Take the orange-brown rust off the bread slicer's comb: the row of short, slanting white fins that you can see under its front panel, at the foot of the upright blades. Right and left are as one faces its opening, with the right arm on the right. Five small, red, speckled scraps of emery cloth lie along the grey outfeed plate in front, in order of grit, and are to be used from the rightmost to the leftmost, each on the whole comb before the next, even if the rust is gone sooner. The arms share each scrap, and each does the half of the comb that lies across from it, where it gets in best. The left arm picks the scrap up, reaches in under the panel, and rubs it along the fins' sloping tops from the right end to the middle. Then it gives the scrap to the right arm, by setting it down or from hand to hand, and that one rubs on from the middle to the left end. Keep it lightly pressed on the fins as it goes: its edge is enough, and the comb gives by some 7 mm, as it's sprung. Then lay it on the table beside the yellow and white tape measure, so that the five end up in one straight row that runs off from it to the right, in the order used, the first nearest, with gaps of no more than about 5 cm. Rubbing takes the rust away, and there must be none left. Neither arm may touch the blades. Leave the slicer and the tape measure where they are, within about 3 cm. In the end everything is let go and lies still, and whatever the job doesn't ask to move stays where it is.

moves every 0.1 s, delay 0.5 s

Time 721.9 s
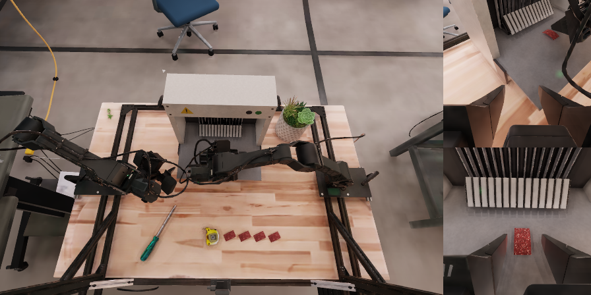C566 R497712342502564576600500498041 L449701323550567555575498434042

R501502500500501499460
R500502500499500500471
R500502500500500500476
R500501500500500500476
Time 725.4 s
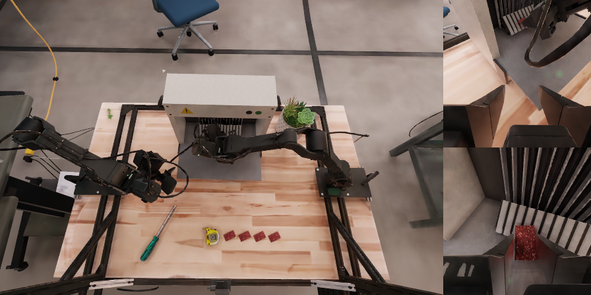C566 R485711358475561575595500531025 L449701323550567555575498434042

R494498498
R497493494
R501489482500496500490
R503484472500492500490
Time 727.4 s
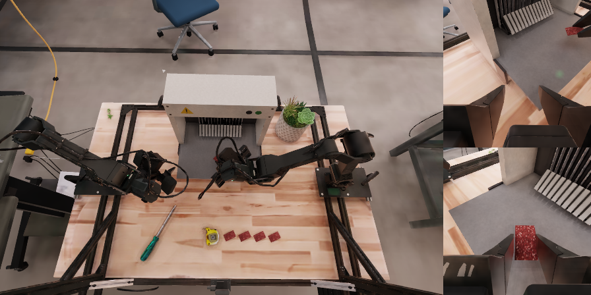C566 R495707326443562553568499574025 L449701323550567555575498434042

R526504475500488500490
R526504474501487499490
R526503474500488499490
R526503474500488499490
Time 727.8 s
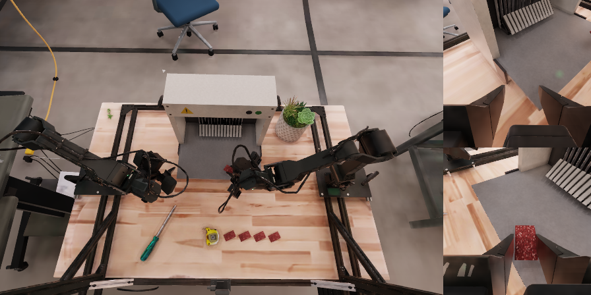C566 R506707315435563543554499584025 L449701323550567555575498434042

R526504474500488500490
R526504475500488500490
R526504474500488499490
R527505474500487499490
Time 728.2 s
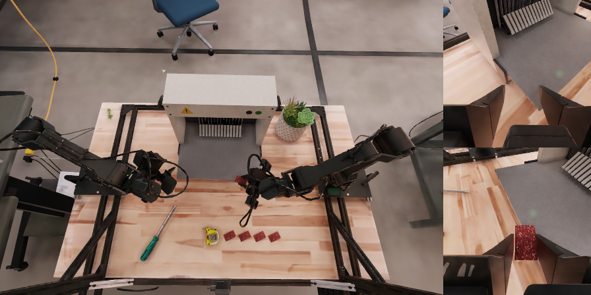C566 R516708304429563531539499592025 L449701323550567555575498434042

R527506474500487499490
R526507475500488500490
R525508475500488500490
R525509475500488500490
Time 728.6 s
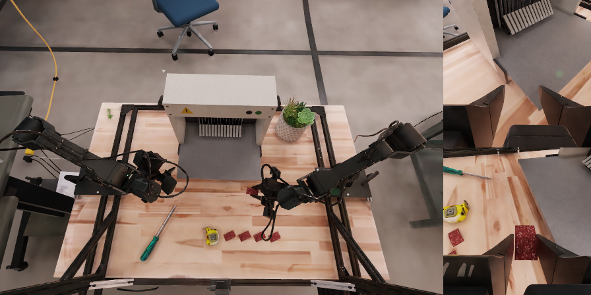C566 R527709294425563518523499597025 L449701323550567555575498434042

R525511475500488499490
R525514475500488499490
R525514476500488500490
R525514477500488500490
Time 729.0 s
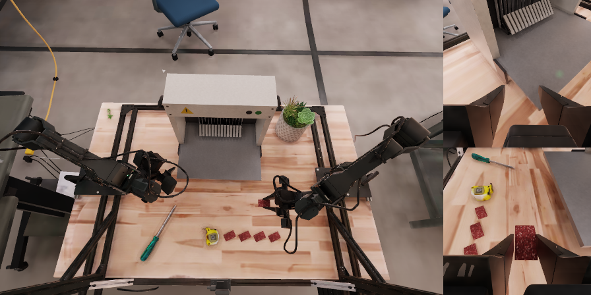C566 R537711283423563505505499600025 L449701323550567555575498434042

R524515476500488500490
R522515478500489499490
R514509486500493499490
R512507490500495500490
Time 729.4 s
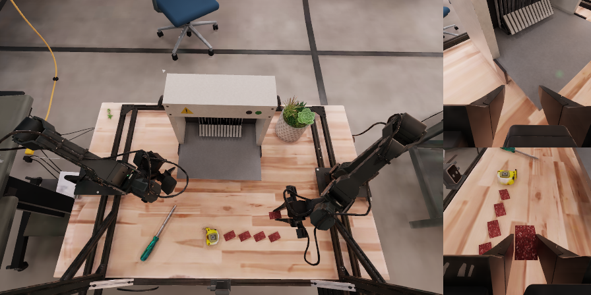C566 R547715275424564493490499600025 L449701323550567555575498434042

R512508490500495500490
R512508489500494500490
R508506492500496500490
R507505493500497500490
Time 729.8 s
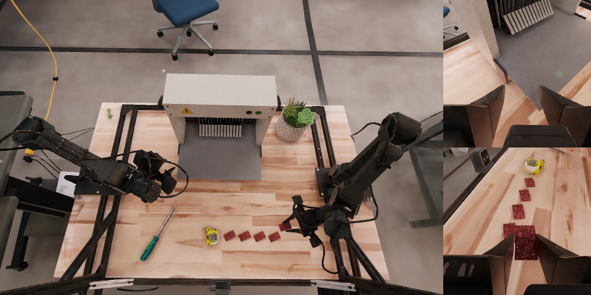C566 R557721264426564480473499596025 L449701323550567555575498434042

R506504495500497499490
R505504496
R504504497500498500490
R504502497
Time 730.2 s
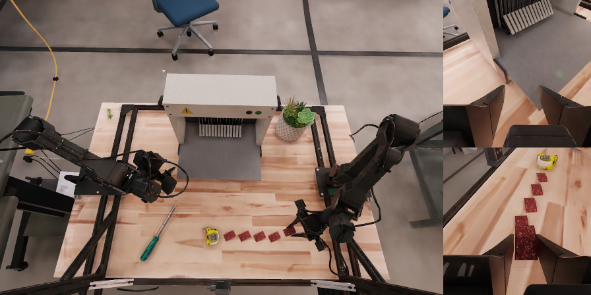C566 R561723260427564475466499594025 L449701323550567555575498434042

R504503497501498500490
R504502497
R503502497
R501501498
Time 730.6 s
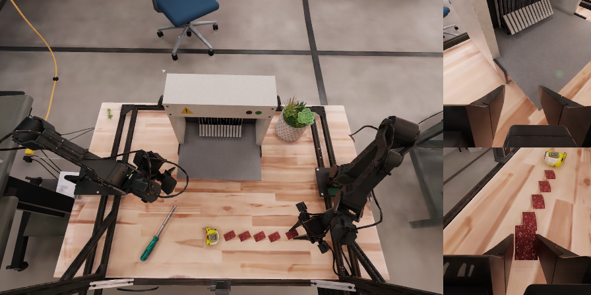C566 R563725259429564472463500593025 L449701323550567555575498434042

hold
hold
hold
hold
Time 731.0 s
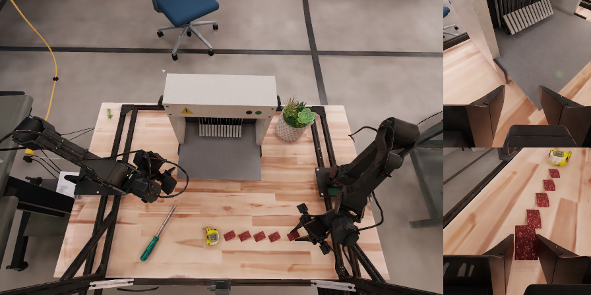C566 R565726257429564471461499592025 L449701323550567555575498434042

R497511499
R495523498
R497523499
R499517500
R500512500
R500509501
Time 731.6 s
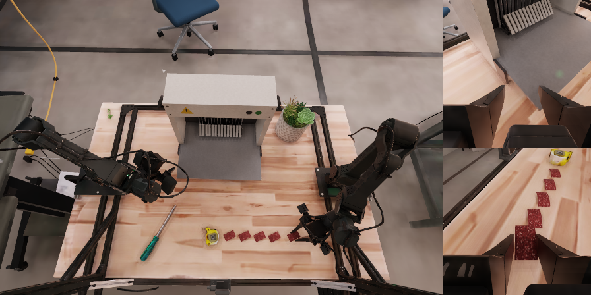C566 R565727257429565471461499592025 L449701323550567555575498434042

R500505500500499500518
R500502501500499500518
R501501501500500500515
hold
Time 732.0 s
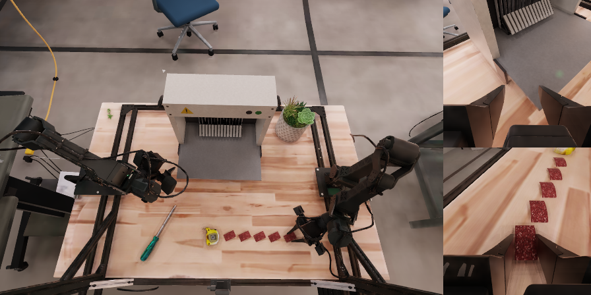C566 R564734256429564471461499592025 L449701323550567555575498434042

hold
hold
hold
R500491500
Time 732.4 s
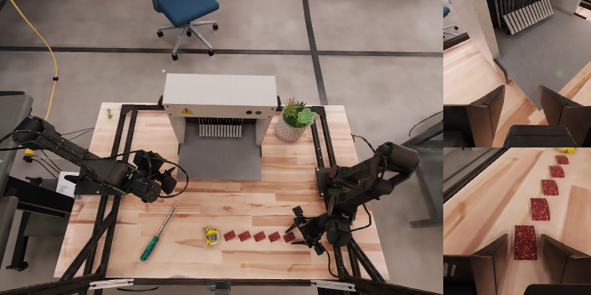C566 R564736256429564470461499592040 L449701323550567555575498434042

R500480501
R500467506
R500458512
R500456520
R501458526
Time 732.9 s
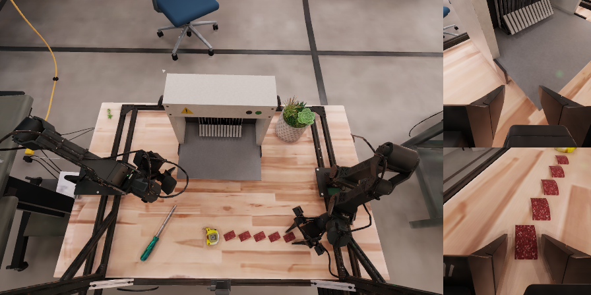C566 R564735256429564470461500592041 L449701323550567555575498434042

R500475517
R500491505
R500498498
hold
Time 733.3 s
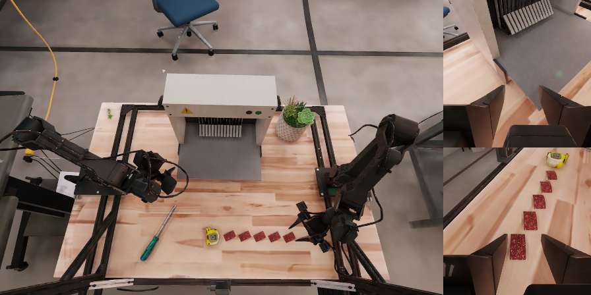C566 R564722260429564470461499592041 L449701323550567555575498434042

hold
hold
hold
hold
